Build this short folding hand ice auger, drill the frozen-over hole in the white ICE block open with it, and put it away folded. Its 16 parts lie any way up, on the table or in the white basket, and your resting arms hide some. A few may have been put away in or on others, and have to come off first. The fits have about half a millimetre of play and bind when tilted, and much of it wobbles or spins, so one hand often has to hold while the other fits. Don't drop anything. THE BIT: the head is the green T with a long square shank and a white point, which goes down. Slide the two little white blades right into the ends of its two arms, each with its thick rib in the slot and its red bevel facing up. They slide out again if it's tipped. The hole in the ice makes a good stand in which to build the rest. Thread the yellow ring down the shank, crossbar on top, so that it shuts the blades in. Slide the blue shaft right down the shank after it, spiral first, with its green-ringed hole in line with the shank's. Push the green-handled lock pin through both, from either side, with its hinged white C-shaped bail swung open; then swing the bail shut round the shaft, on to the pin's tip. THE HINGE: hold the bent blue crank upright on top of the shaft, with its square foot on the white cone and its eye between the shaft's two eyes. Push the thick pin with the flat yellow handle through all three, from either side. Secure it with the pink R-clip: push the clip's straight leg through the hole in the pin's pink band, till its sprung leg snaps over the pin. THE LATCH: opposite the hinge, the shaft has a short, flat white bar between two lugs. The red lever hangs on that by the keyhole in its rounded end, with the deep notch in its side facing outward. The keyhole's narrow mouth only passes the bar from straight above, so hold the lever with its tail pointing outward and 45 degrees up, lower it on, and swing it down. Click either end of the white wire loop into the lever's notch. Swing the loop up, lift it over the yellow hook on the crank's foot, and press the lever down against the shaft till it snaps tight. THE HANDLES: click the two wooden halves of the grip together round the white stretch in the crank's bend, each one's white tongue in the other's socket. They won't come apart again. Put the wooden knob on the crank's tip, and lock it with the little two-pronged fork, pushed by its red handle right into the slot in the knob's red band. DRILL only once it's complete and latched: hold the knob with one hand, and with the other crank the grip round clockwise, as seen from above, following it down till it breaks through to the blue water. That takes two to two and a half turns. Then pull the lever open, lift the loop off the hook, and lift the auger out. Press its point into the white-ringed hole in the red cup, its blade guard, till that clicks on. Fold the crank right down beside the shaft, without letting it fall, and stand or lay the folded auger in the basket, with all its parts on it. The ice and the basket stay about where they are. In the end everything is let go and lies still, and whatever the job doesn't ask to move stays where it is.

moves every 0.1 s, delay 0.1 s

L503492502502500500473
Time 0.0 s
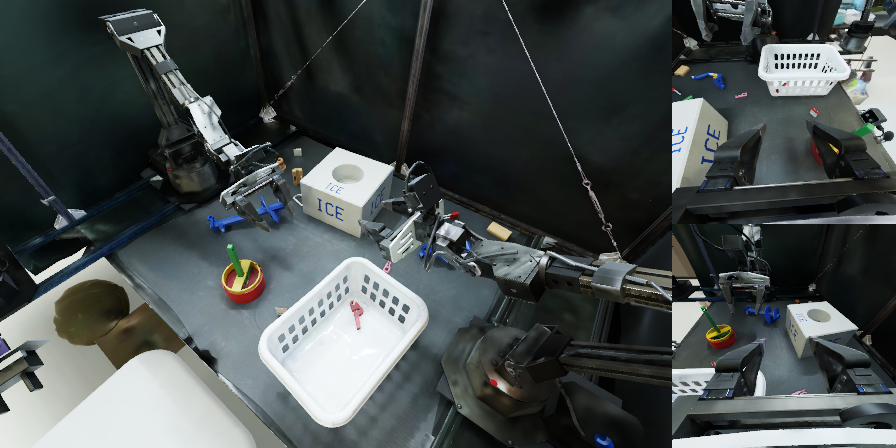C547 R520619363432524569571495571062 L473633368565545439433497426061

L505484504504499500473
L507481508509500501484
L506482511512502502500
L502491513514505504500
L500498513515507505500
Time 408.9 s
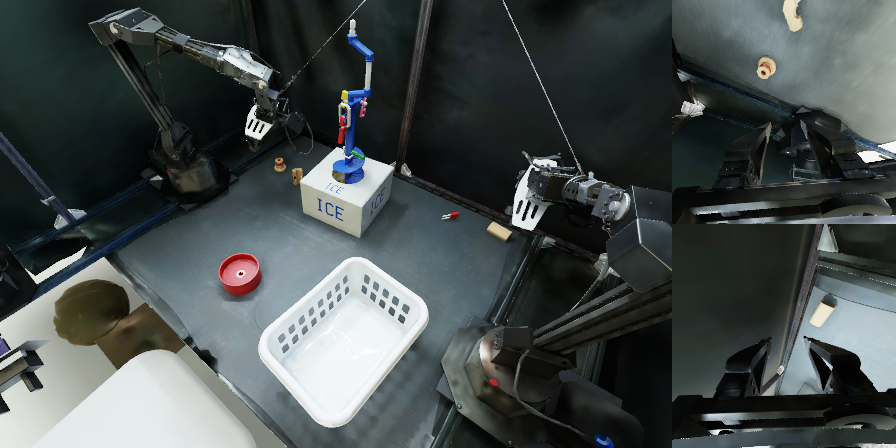C547 R611638393523574563465567434046 L443637449472594522479516404046

R504506495496505505500 L495509496493504507500
R503505495496504504500 L495509496493504506500
R503506495496503505500 L495508496493503506500
R503505495497503505500 L496508496493503506500
R503505495497504504500 L496508496493503506500
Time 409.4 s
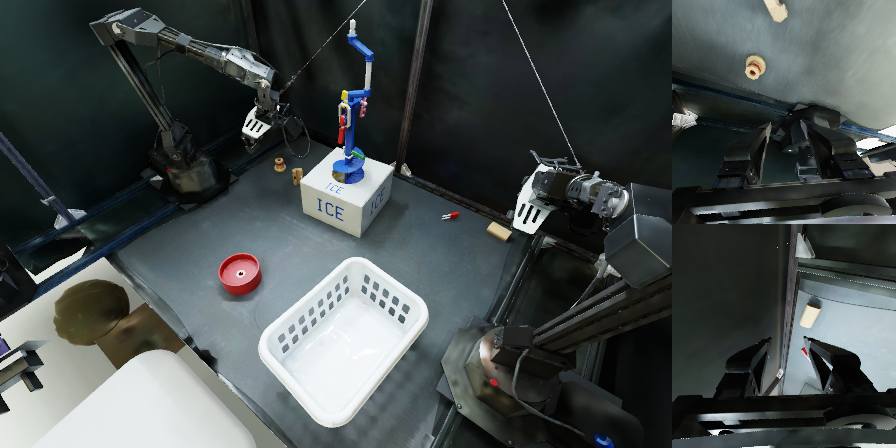C547 R612641390521580557455559433046 L441638449468594515473506404046

R502506496496504504500 L496508496493504506500
R502503498497502503500 L496507496495502505500
R503500500 L497506496497501504500
R503499501 L498505496498501503500
R502500501 L498505497499501503500
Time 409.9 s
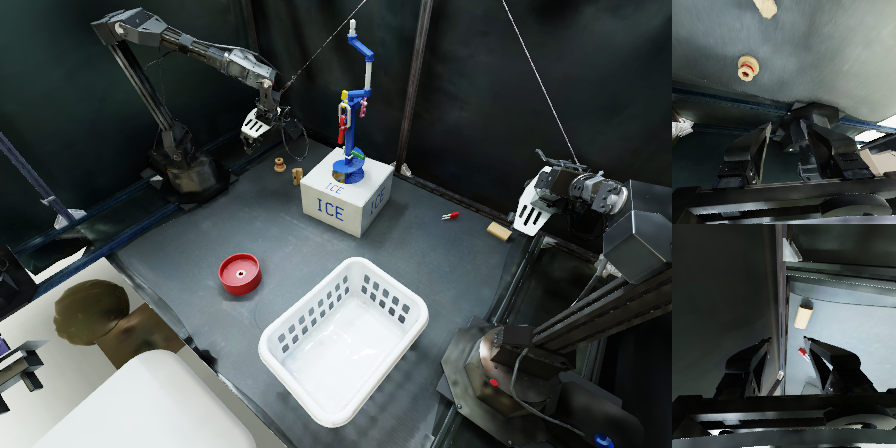C547 R612642388518583553449554433046 L440639449466593511470500405046

R502500502 L498505496499500503500
R502500502 L499505496499500503500
R502500501 L499503497
L500502498
hold
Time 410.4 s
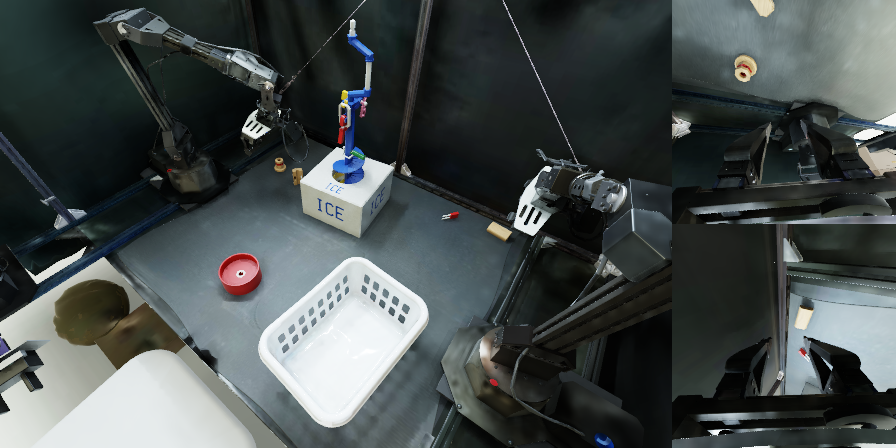C547 R613642389518583553450554433046 L440640448464593510470498405046

hold
hold
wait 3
R498506496497503506500 L497503498493504502500
R496514490493507512500 L495505497486508504500
R496523491491509516500 L494506497482509505500
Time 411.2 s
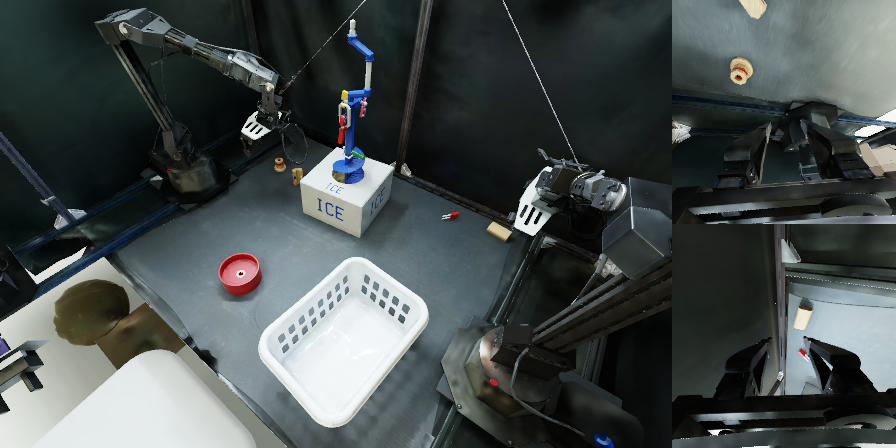C547 R613643388516585551447551432046 L440641447462592507465493407046

R494529494491509517500 L495507497481508504500
R496534502494506512500 L497506495480507503500
R497536508497503507500 L498506495479507501500
R499523508499502503500 L500505495479507500500
R499510504 L502504495479507499500
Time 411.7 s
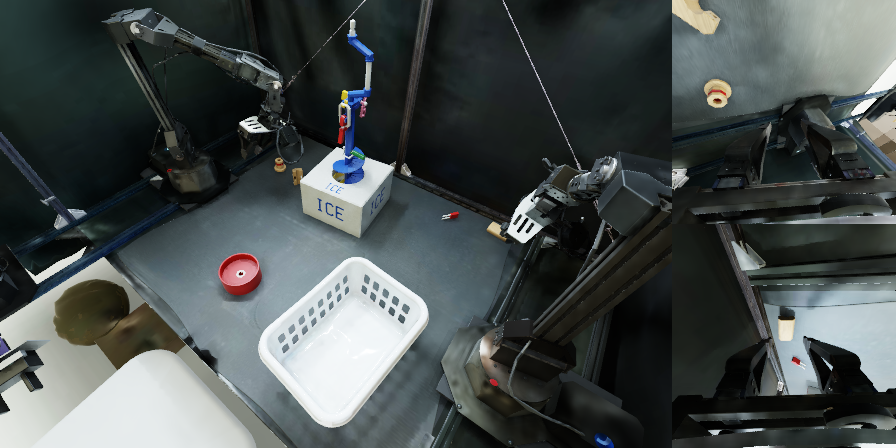C547 R612657387506591541434534433046 L438644446457589485453464420046

R498501501 L504504495480507497500
R497500501 L507503496480506495500
R498499501 L510502497480506493500
R497500500 L511501498479505492500
R497500500 L514500499480504490500
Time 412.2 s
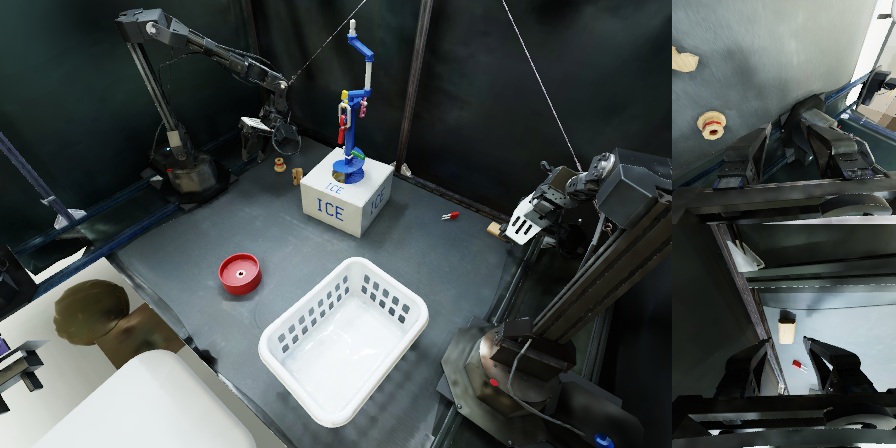C547 R612658388506591541433534434046 L440646443458583463441444442046

R497500500 L515500500481504489500
L517500501481504487500
L519500502482504486500
L521499504483503485500
L521499505483502484500
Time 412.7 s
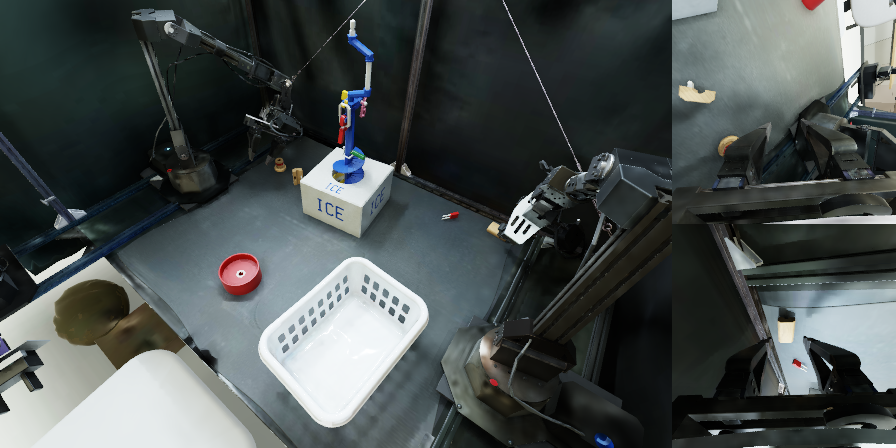C547 R611658388505591541433534434046 L445648443466576444429440463046

L522499507484501483500
L523499509485501483500
L524499511486501482500
L524500512486500481500
L525500514488500479500
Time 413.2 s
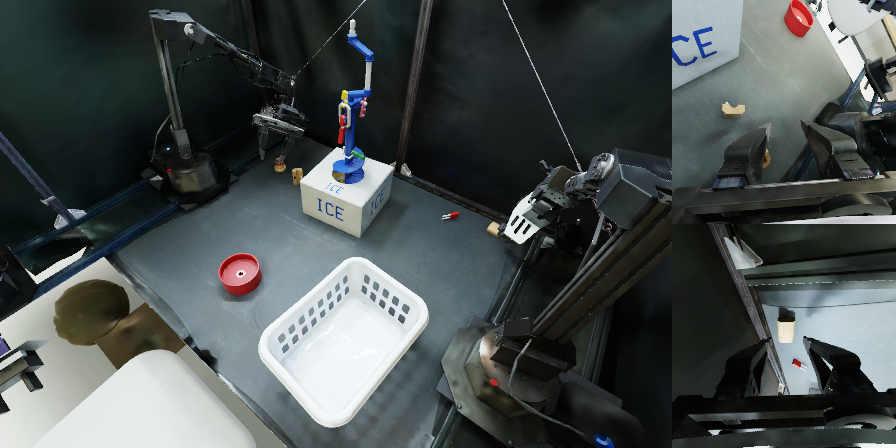C547 R611658388505591541433534434046 L454649446481565427413455482046

L526500516489499479500
L526502517490498479500
L527504518491497478500
L526506516493497479500
L524507514495497481500
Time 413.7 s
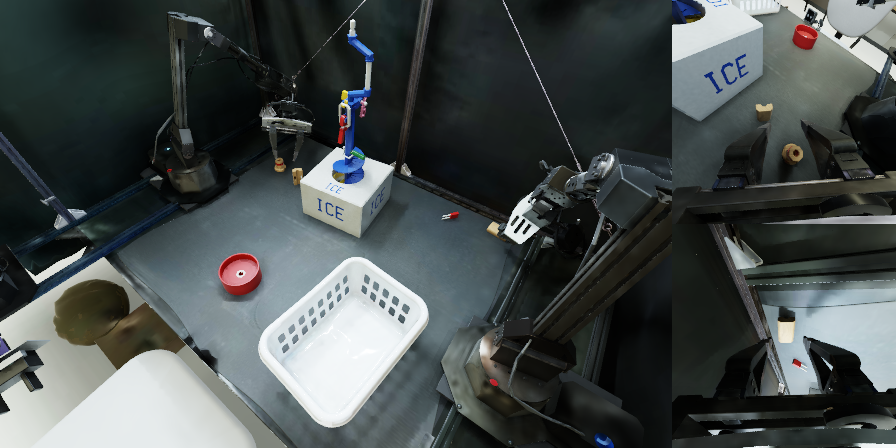C547 R611658388505591541433534434046 L464652452500555416403481488046

L520506511496497486500
L514504504498497491500
L510504498499498494500
L507503495500498496500
L504503494500499497500
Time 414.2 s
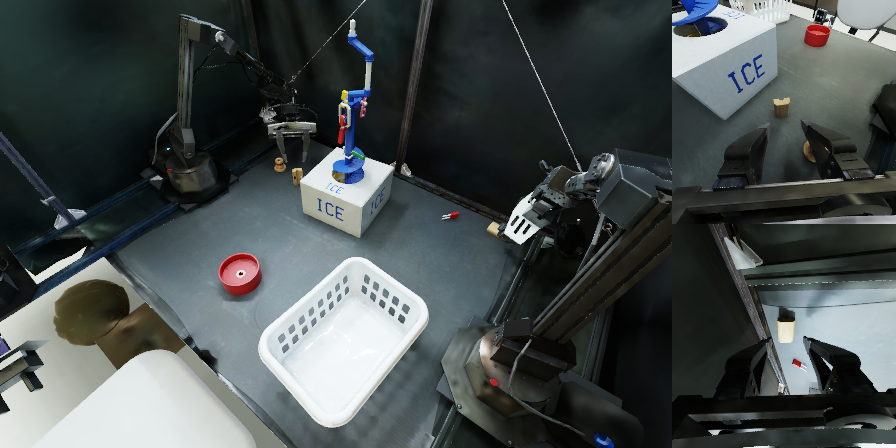C547 R611658388505591541433534434046 L470656454510550414401496486046

L503502492
L503503492
L503503492499499498500
L503502494
L502500497
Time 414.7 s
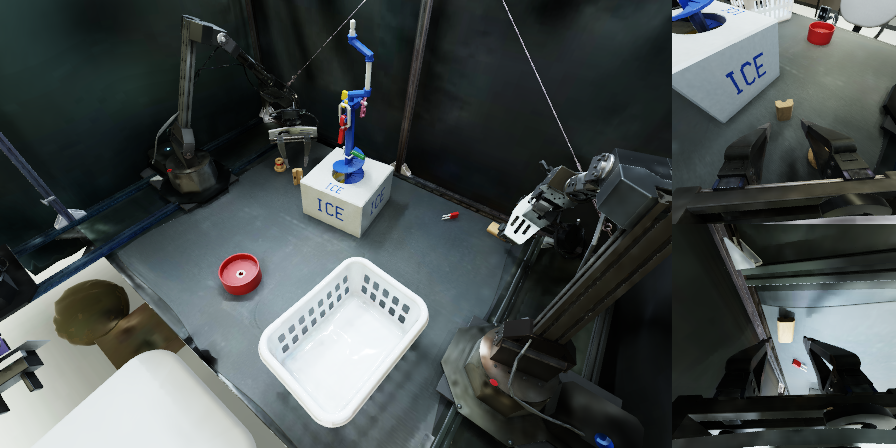C547 R611658388505591541433533434046 L471658451512550414401498485046

L501498498
L500497498
L500497498
L501497499
L501498500
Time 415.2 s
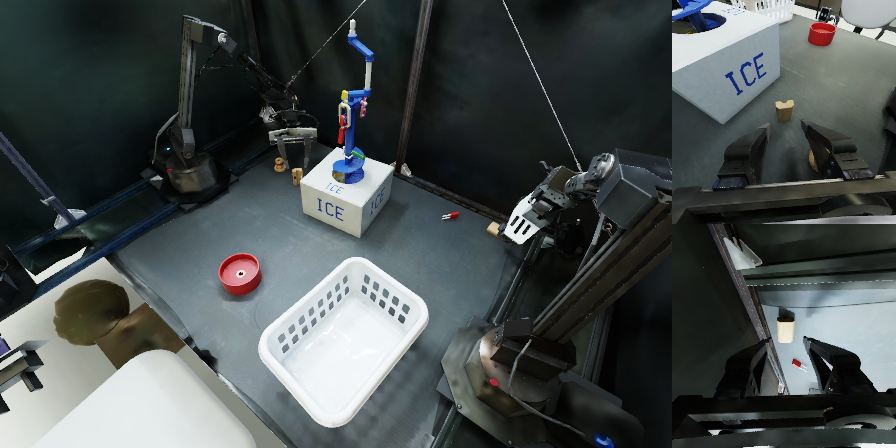C547 R611658388505591541433533434046 L471659450512549414401498485046

L501498500
L501498500
L501498500
L500498501
hold
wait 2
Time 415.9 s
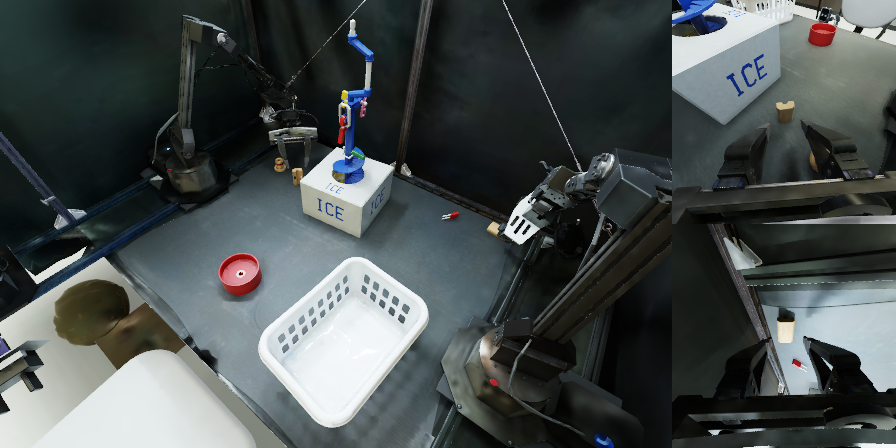C547 R611658388505591541433533434046 L471658450513550414401499485046

hold
L500504496500497499500
L499508492500494499500
L500509491501492499500
L500505494501495499500
L501504494
L501505493
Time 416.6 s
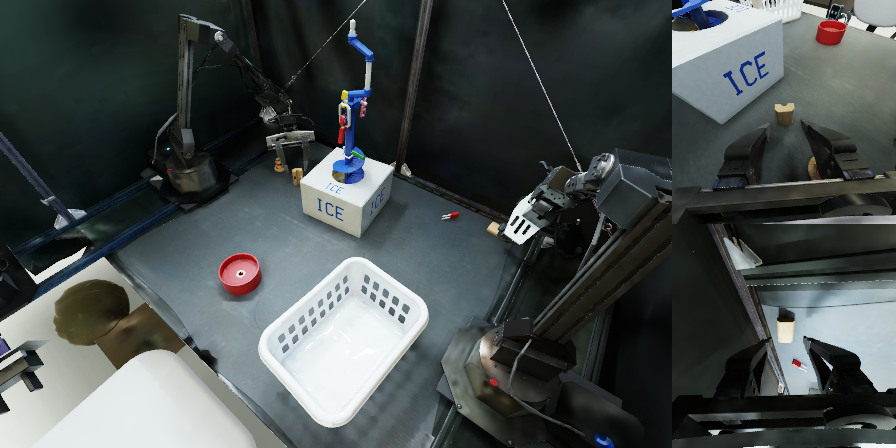C547 R611658388505591541433533434046 L471660448520550416403501478046

L502506492
L501506491
L501506491
L500506493
L500505496
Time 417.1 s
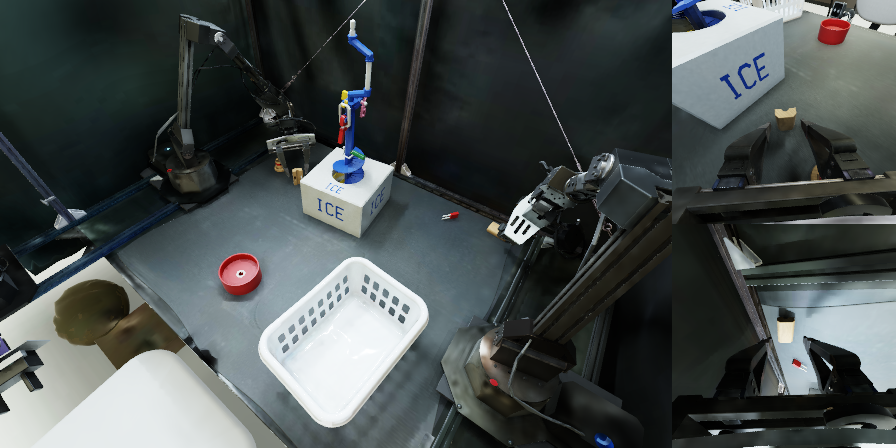C547 R611658388505591541433533434046 L472661445520550416403502478046

L500504498
L499504499
L499504499
L499504499
L499503499
hold
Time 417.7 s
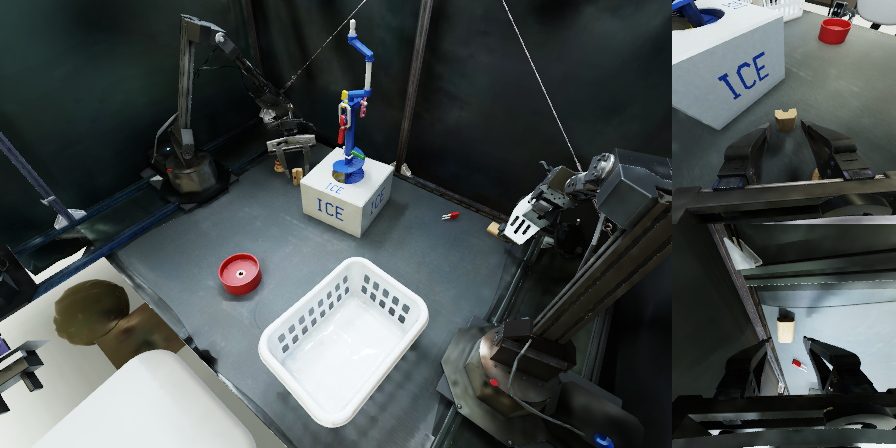C547 R611658388505591541433533434046 L472662444520550416403501477046

hold
hold
hold
hold
L499501500500500500460
L499500500500500500460
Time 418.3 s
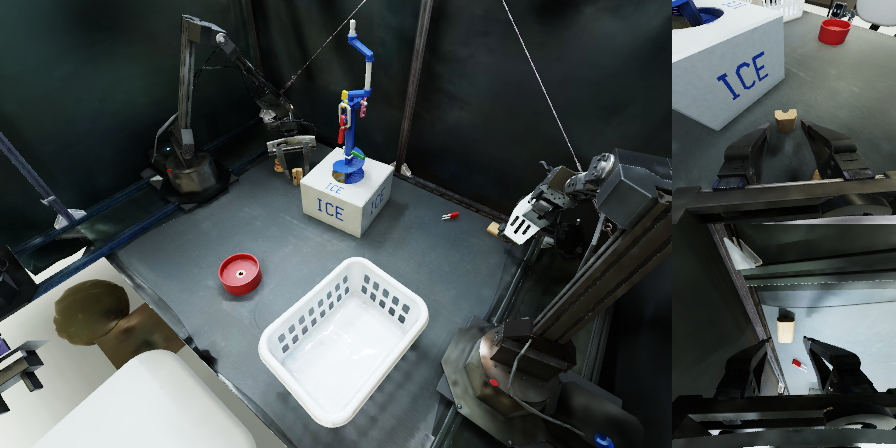C547 R611658388505591541433533434046 L472662444520550416403501478039

L501500501500500500468
L501499501500500500472
L501499501500500500472
L501500501500500500472
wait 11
R500505504501500501500
R500509508502500501500
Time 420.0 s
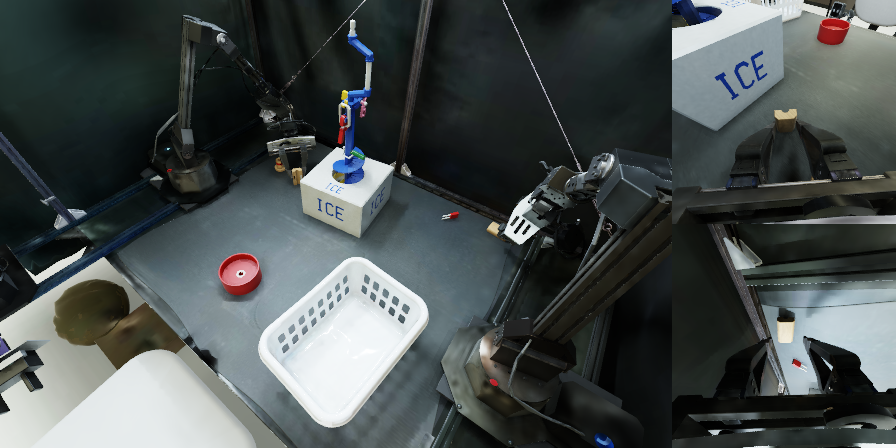C547 R611658388505591541433533434046 L472662444519550415402501478029

R500511509
R500508507
R500507506
R501506507
R501505507
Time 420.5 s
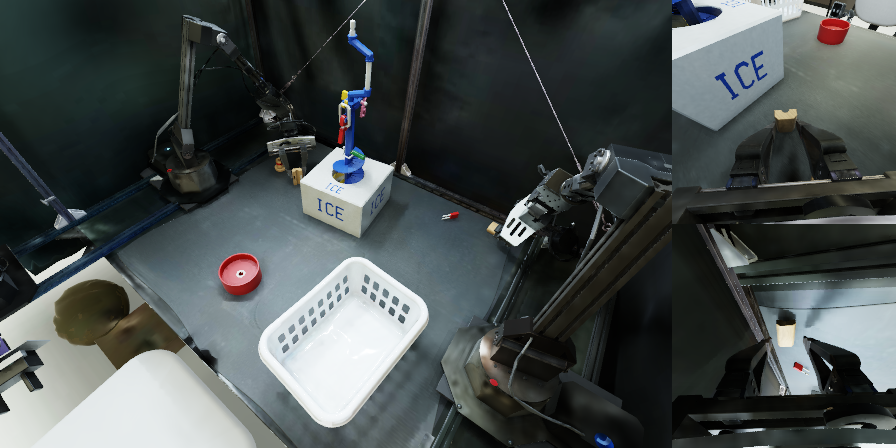C547 R611662390504591542431533435046 L472662444519550415402501478029

R501505508
R502505508
R502504508
R502502507
R501500506
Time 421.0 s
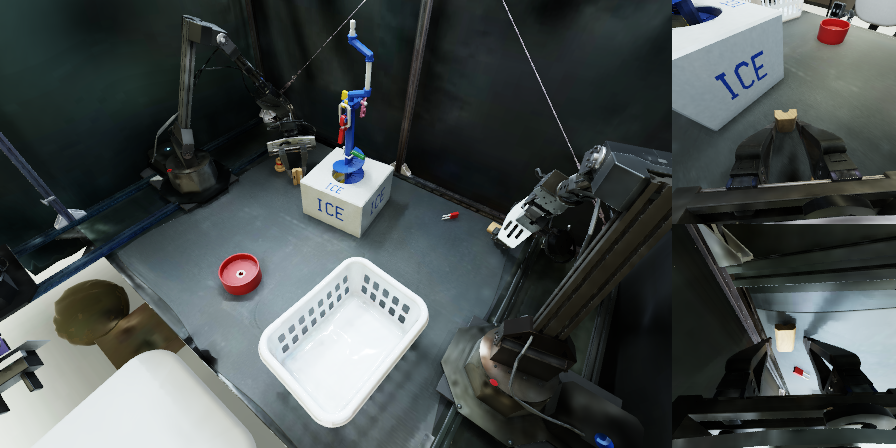C547 R611665391504591542431533435046 L472662444519550415402501478029

R501499505
R501499504
R501499504
R501499504
R500499503
R500499502
hold
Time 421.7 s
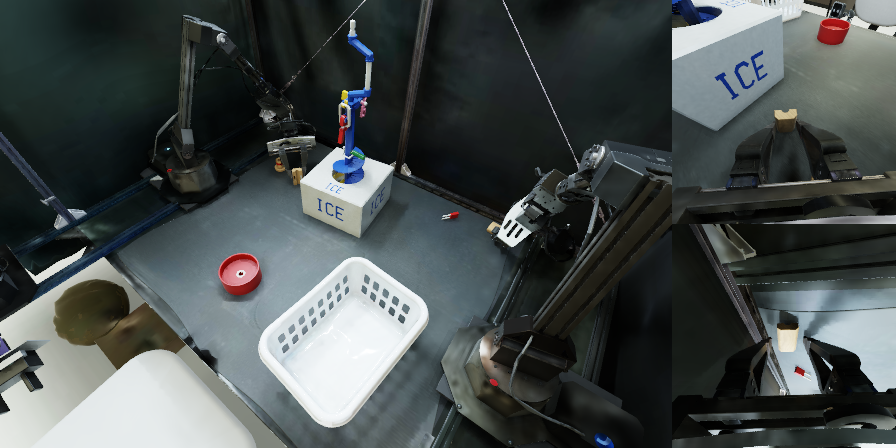C547 R611665392504591542432534435046 L472662444519550415402501478029

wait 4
R501501500
R501502500501500500500
R501501500501501500460
R500501499500501501460
R500502498500501501468
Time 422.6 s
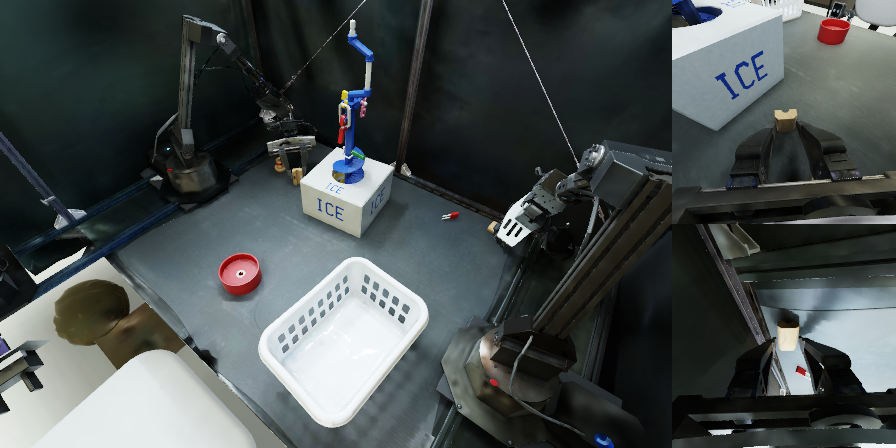C547 R611665393505590544432535435030 L472662444519550415402501478029

R499502497500501501471
R500502497499501500471
R500502496499500500471
R500502497
R499502497
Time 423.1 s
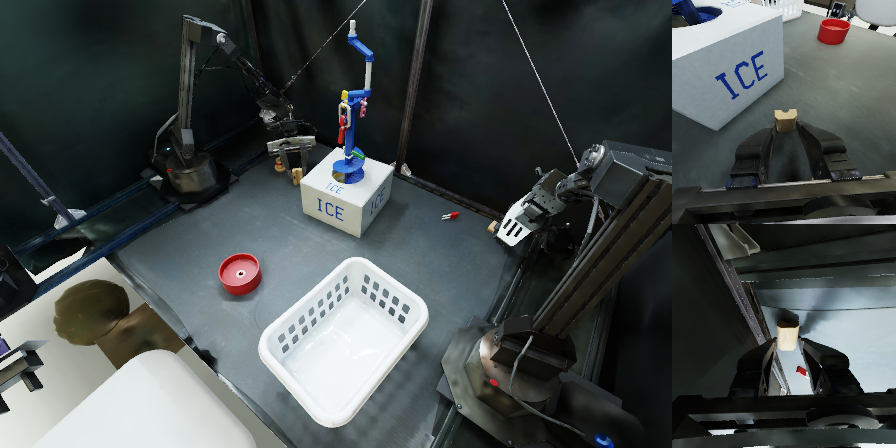C547 R612665394505590544432535435029 L472662444519550415402501478029

R499502497
R499502498
R499501498
R499501498
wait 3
R500491500 L500490500
R500482499 L500481500
R495478496501498499490 L502471498502499500490
R491476494502495498490 L505465496504498501490
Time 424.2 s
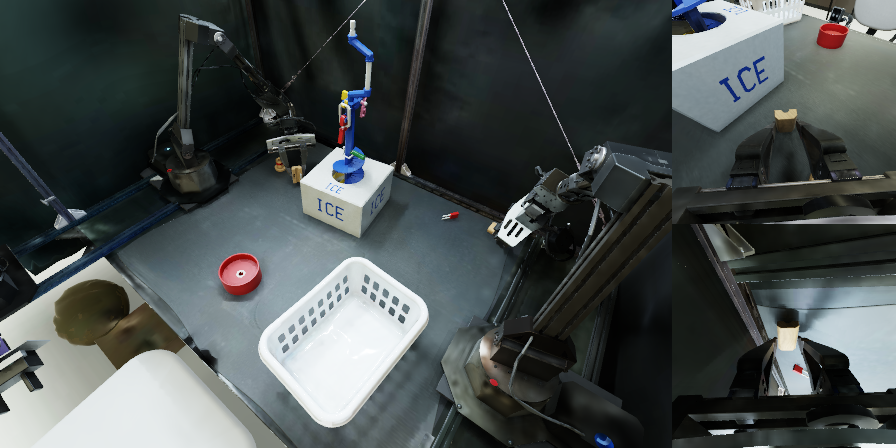C547 R610663391504591542433533434029 L472659444520550415403499477029

R488478496503491496490 L508462493505497501490
R485480500504488495490 L511460491505496501490
R484483503505487495490 L512460490505496501490
R484483505505487495490 L513459491505496500490
R485482507506487494490 L514459492505495500490
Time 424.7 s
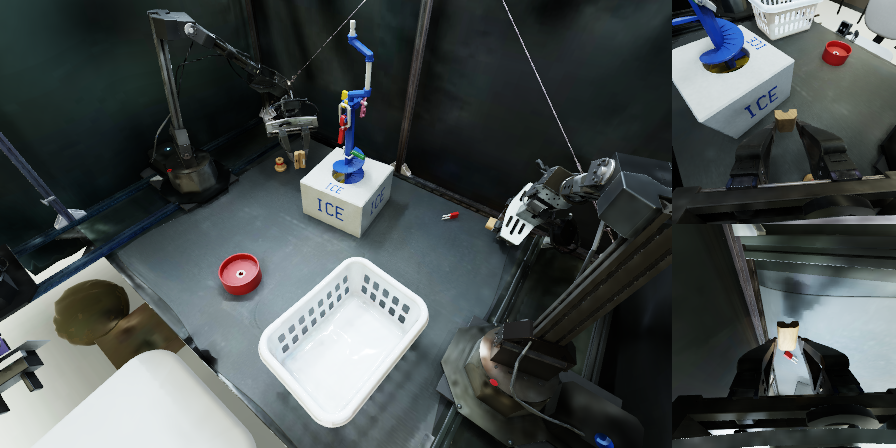C547 R606656389502589545443538427029 L475645441523555420405496470029

R485481509506487494490 L515458493504495499490
R485481510506487494490 L516458493503495498490
R486481510506487494490 L516458494503495498490
R486481510506486494490 L516457494503495498490
R486480510506487494490 L516456494502495497490
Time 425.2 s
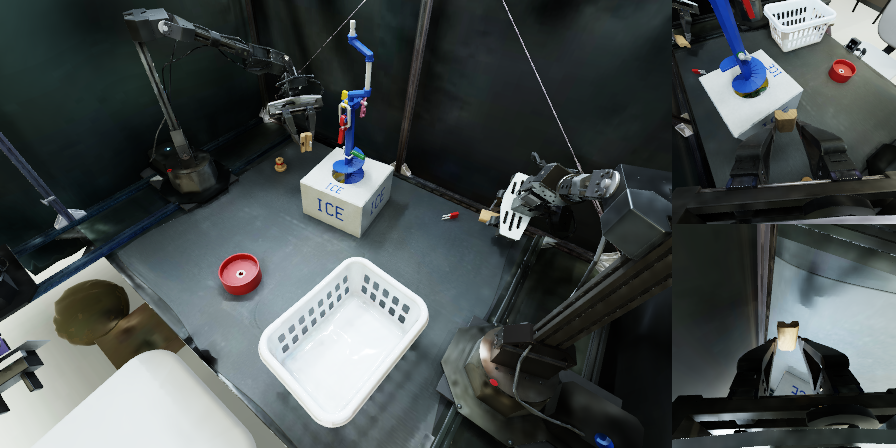C547 R599650391500586551465548419029 L482627438529560425408496461029

R487480510507487494490 L516456494501495496490
R486479511507487494490 L516456494501495496490
R486479511507487494490 L516455494500495496490
R486478511507488494490 L515455494500495496490
R486477512507488494490 L515455495500495496490
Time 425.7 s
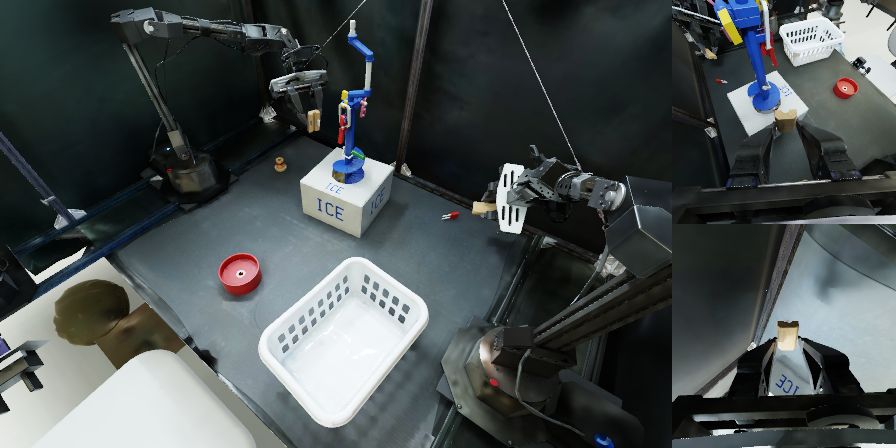C547 R593644393496582557486556418029 L488610436536560429412497453029

R486476512508487494490 L515454495499496495490
R486475513509487493490 L515454495499496495490
R487473514509488493490 L515453494498496495490
R486473514509488493490 L516453493498496495490
R486472514509487493490 L517454493498496496490
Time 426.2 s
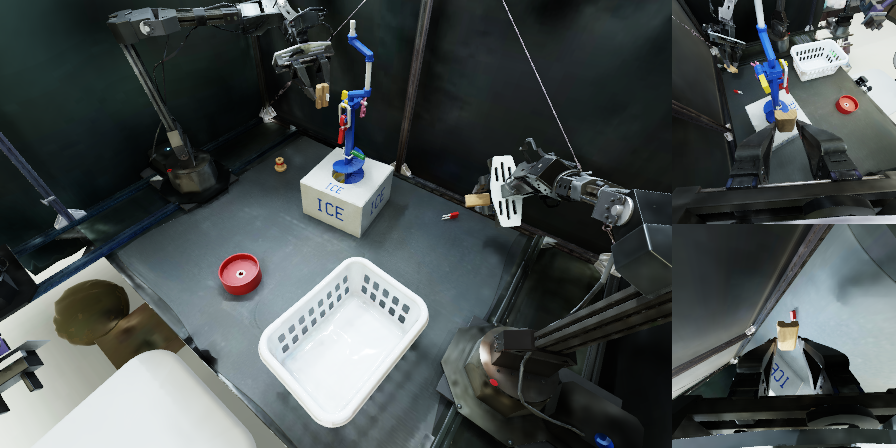C547 R587638394492579561508562422029 L494592435543557431416499446029

R486472514509488493490 L518456493498496496490
R485471513510487493490 L522462489498497496490
R484470513510487493490 L526467485498497497490
R486472512509489494490 L525472484498498497490
R483469512510487492490 L524481480499499497490
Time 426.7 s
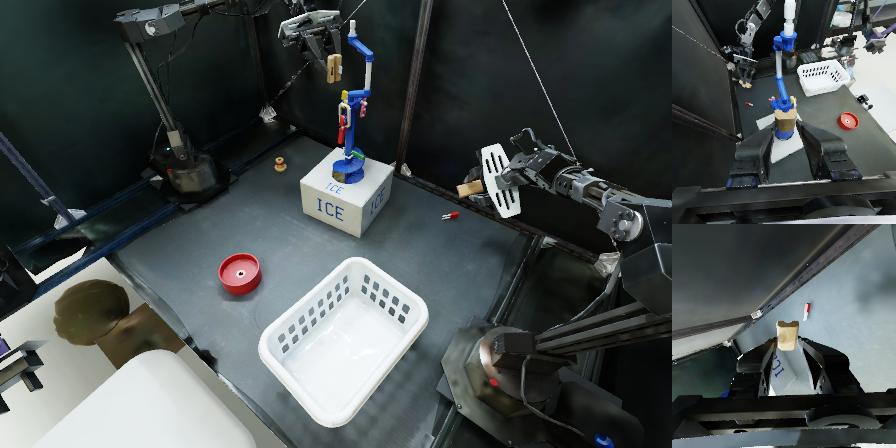C547 R582632396488574566528566430029 L501577431549554432419499442029

R481466512512484490490 L524489476
R479462512513483490490 L517493482
R478462511513483490490 L510495491
R477462510514483490490 L506496499
R477461509514483490490 L505497501
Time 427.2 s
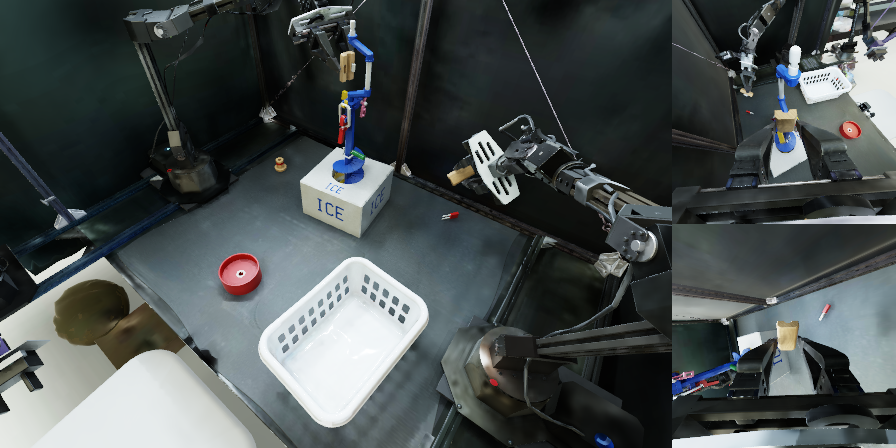C547 R573621398481567571555568451029 L508573423549553431419500442029

R477460508514484490490 L504497501
R477460508514484490490 L504497502
R477461506515484490490 L503498501
R477460505515484490490 L502498500
R477459504515485491490
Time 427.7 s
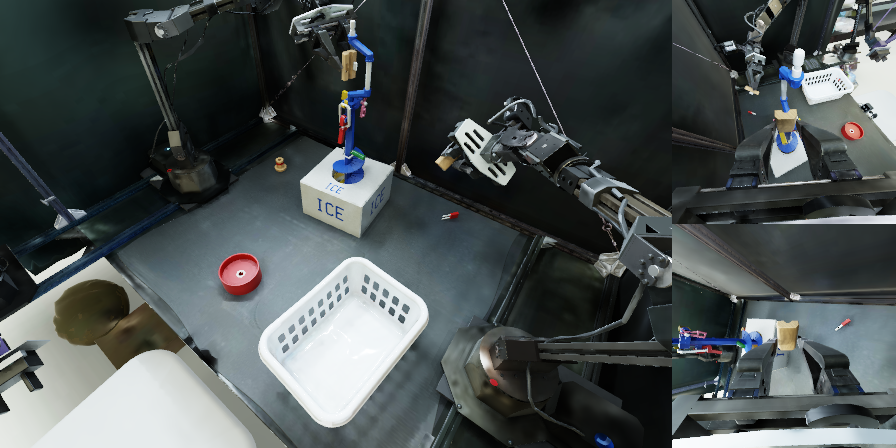C547 R564610398472559576576562480029 L509572423551552432419501441029

R476459503515485491490
R476459502516485490490
R476459501516486490490
R476459500516486491490
R476459499516486491490
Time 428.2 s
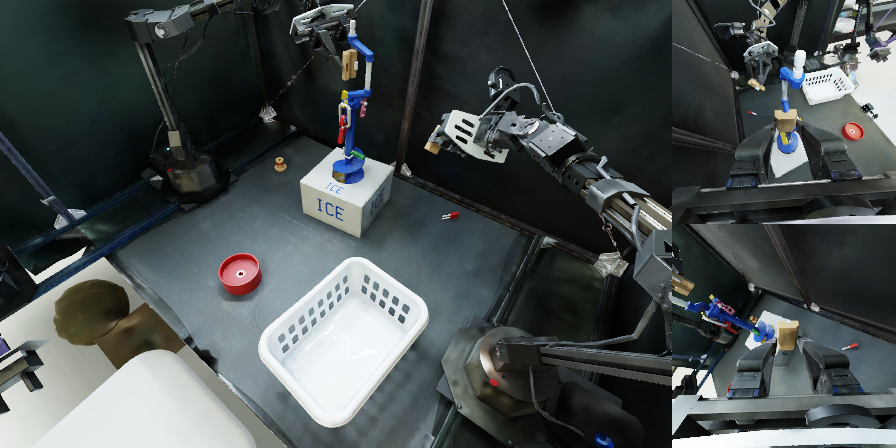C547 R555599397463550578587549510029 L509572424551552432419501441029

R476459498517486491490
R476459497517486491490
R476459497517487491490
R476459497517487491490
R475459497517487491490
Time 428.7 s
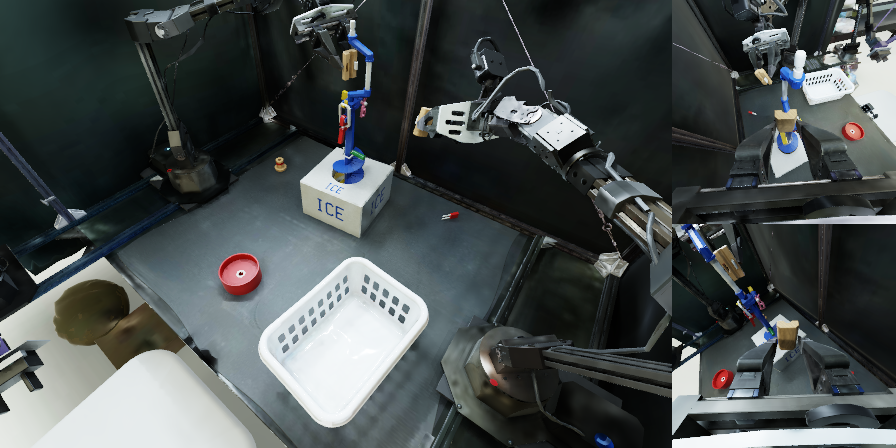C547 R546588395454541579588530536029 L509572424551552432419501441029

R474459497517487492490
R473462500516489493490
R475466503514491495490
R478471505512493497490
R486478505507496499490
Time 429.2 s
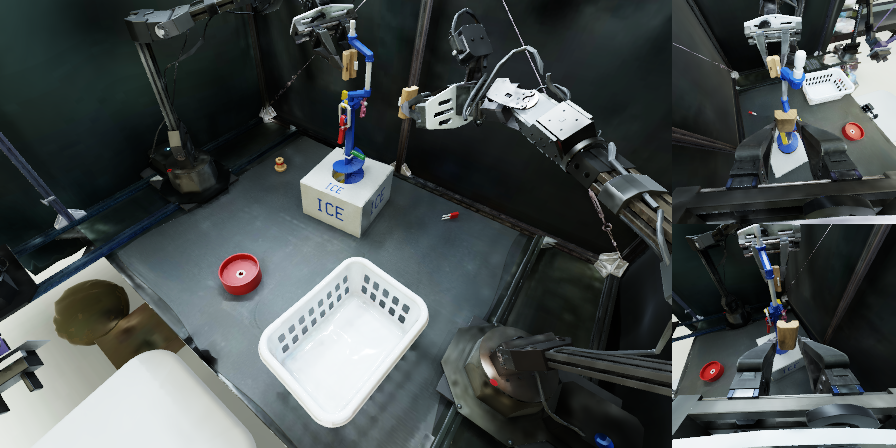C547 R535576393444531577582505557029 L509572424551552432419501441029

R488481507505498501490
R489484509504499501490
R488485510504499501490
R490485509503499501490
R490485508503499502490
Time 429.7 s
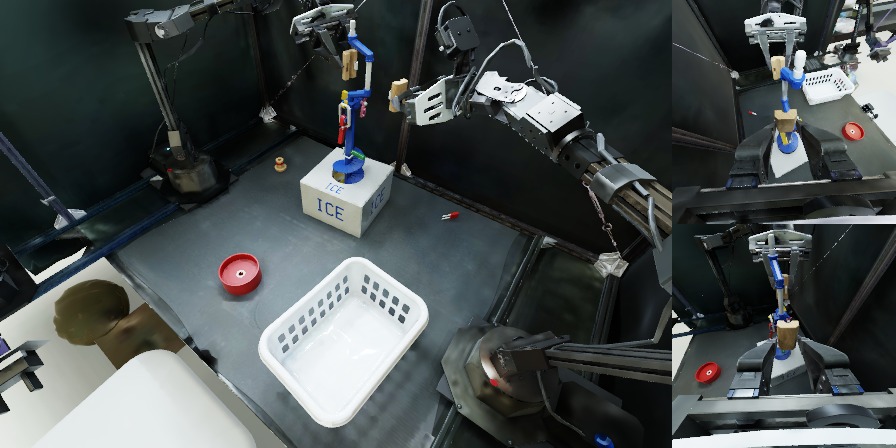C547 R531575395443530576580500560029 L509572424551552432419501441029

R491485508503499502490
R490485508503499502490
R491485507503500502490
R493486505503500502490
R495487504503500502490
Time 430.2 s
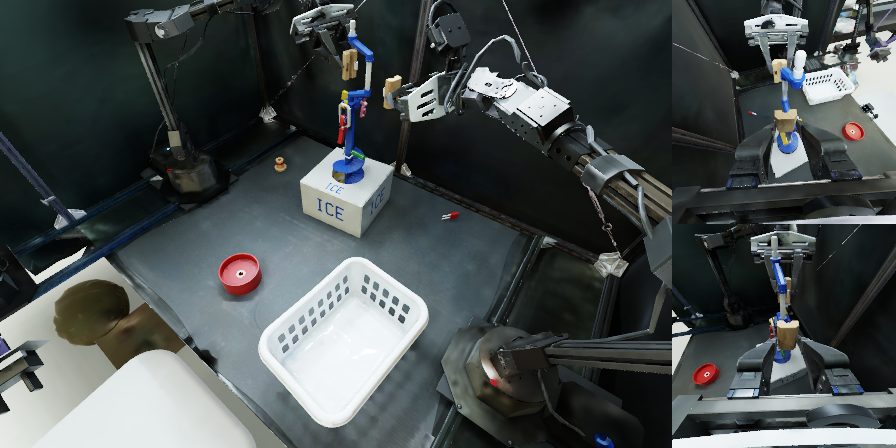C547 R529574397442529576579498561029 L509572424551552432419501441029

R497486503503500503490
R497486503502500503490
R497487503502500502490
R497487503502500502490
R497490502
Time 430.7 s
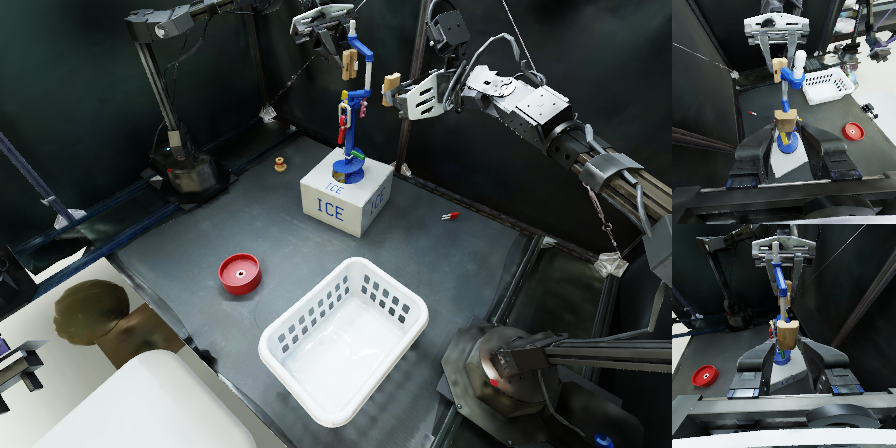C547 R528573398442528576579498561029 L509572424551552432419501441029

R498493501
R499496500
hold
hold
hold
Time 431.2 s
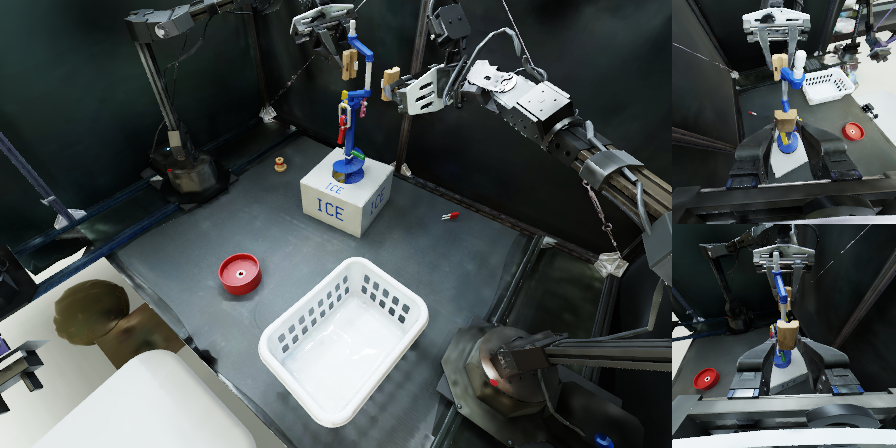C547 R528571398441527577579499561029 L509572424551552432419501441029

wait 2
R495500505 L504499494
R490500510 L507499487
R488500511 L509499483500499500490
R490500510500499499490 L509499483
R492500509 L508500486
R495499506 L505500492
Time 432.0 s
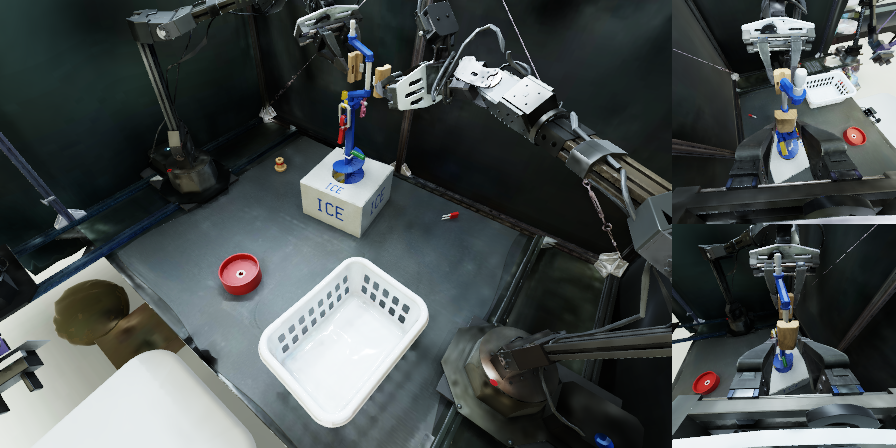C547 R524571402441527576579499562029 L512571419552552432420501440029

R495500504 L504499494
R496499505 L504500494
R495500506 L505499492
R495499506501500499490 L505499491
R495499506 L505500491
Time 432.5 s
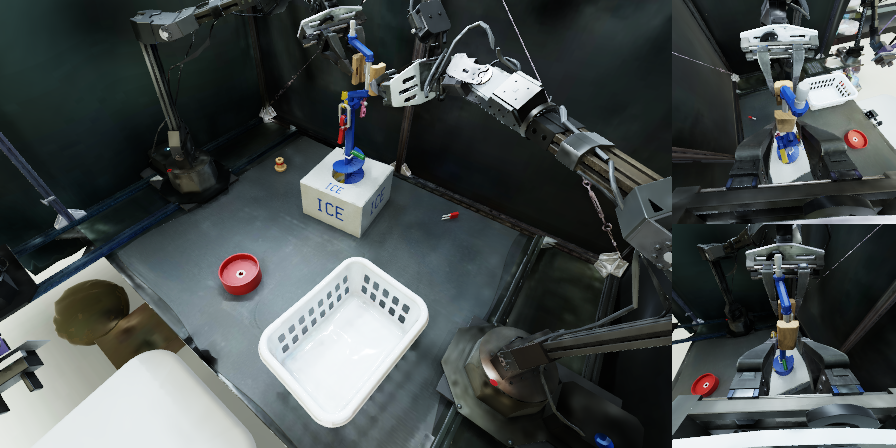C547 R522571404441527576579499562029 L514571416552552432420501440029

R497499503 L503500493
R499499502 L502500496
hold
hold
hold
